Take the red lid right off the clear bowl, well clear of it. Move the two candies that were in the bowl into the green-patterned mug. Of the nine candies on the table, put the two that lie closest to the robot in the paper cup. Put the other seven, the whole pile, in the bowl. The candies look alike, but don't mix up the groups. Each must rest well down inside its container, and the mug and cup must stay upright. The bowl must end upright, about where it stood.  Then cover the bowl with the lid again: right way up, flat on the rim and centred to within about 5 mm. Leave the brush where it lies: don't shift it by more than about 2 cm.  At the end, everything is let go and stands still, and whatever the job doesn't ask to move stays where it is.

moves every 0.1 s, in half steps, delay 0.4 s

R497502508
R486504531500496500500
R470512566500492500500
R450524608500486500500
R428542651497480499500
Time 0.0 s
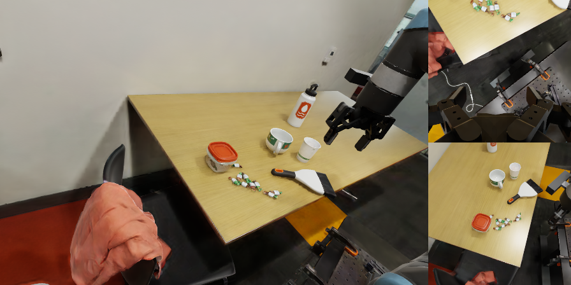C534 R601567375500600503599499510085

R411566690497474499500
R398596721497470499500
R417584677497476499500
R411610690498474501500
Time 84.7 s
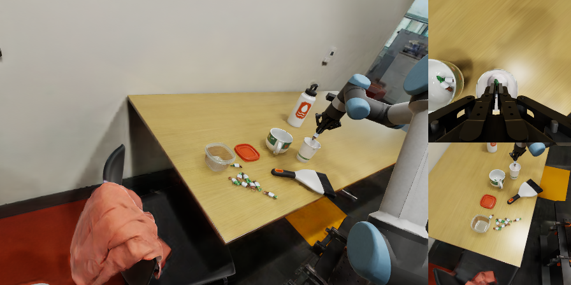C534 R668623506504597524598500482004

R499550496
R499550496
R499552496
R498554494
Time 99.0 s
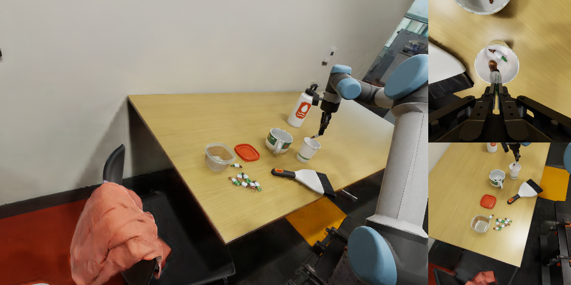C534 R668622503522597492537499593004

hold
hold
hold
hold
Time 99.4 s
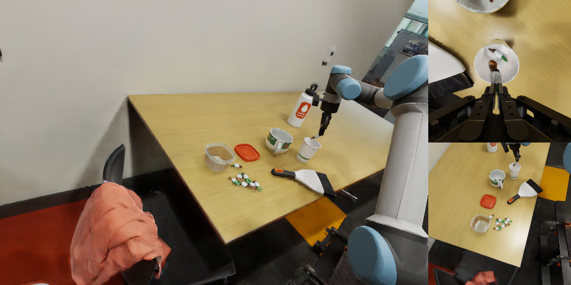C534 R669623503522597491537500593004

R500510500
R500522500
R499534498
R499544498
R499550496
R499552496
R499546496
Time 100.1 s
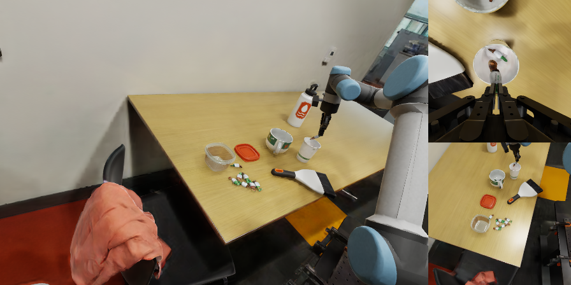C534 R669624503522597491537500593004

R499546496
R499548496
R499550496
R499552496
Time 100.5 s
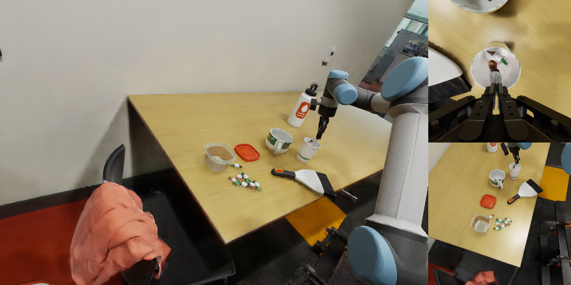C534 R669629503522597491537500593004

R500554496
R500554496
R500548496
R499544496
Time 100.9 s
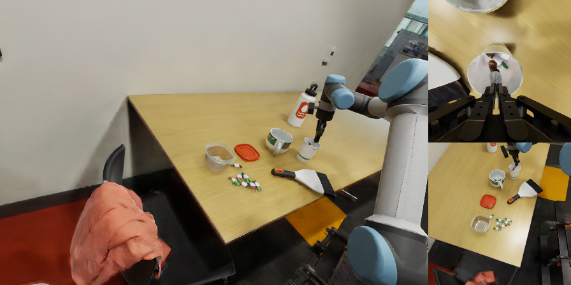C534 R669634503522597491537500593004

R499540496
R499536496
R499532496
R499524496
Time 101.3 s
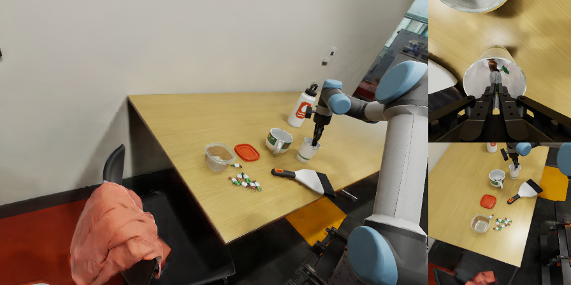C534 R669639503522597491537500593004

R499518496
R499512496500500500514
R498508494500500500509
R499506496500500500509
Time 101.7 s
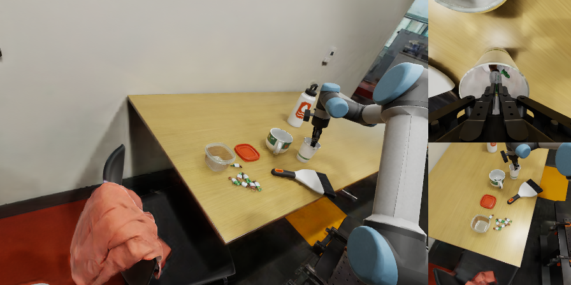C534 R669643503522597491537500593004

R499504496500500500509
R499454498
R499404498
R491386493
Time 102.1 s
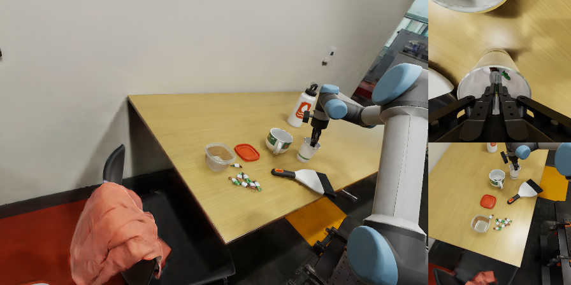C534 R669645503522597491537500593008

R482380488
R468394478508502514514
R456410470514502531514
R462434474514502529514
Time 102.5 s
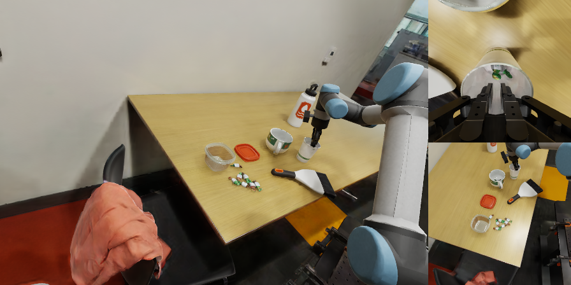C534 R669642502522597491537500593013

R471454481511502523514
R484468491508502514500
R492478497506500509500
R498484501
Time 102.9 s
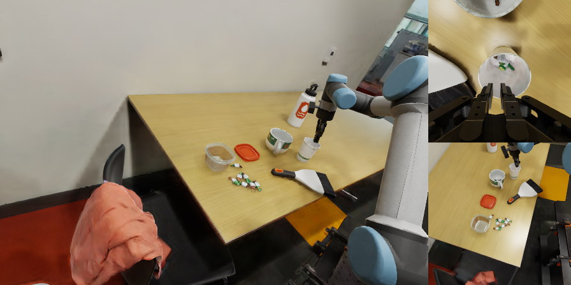C534 R666631500518598492537500593018

R499486503
R501488502
R501492502
R501494502
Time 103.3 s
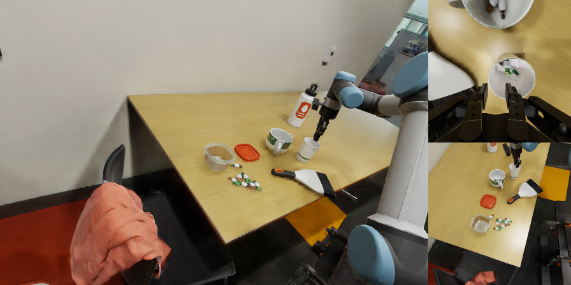C534 R663627498510599495538500593027

hold
hold
hold
hold
